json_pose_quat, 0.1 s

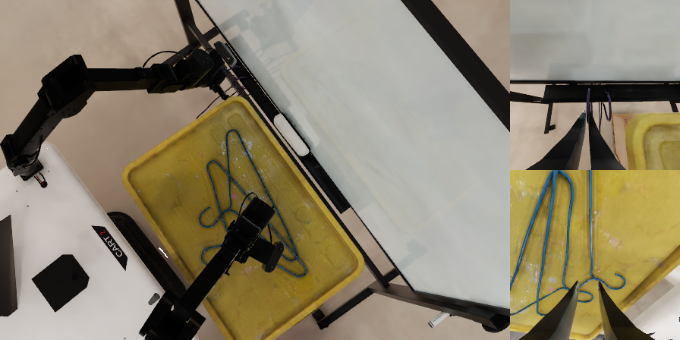R 310 -221 15, -3 0 -100, -93 -38 2, 28. L 578 183 -26, 70 -5 -72, -7 -100 0, 5. Camera 279 -311 1304, 13 16 -98, 77 -64 0
{"right": {"position": [0.310, -0.221, 0.015], "rotation": [0.008, 0.830, -0.557, -0.010], "gripper": 0.028}, "left": {"position": [0.578, 0.183, -0.026], "rotation": [0.013, 0.925, -0.033, 0.377], "gripper": 0.005}}

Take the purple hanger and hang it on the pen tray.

{"right": {"rotation": [0.009, 0.830, -0.558, -0.009]}, "left": {"position": [0.579, 0.184, -0.027], "rotation": [0.015, 0.926, -0.032, 0.375], "gripper": 0.000}}
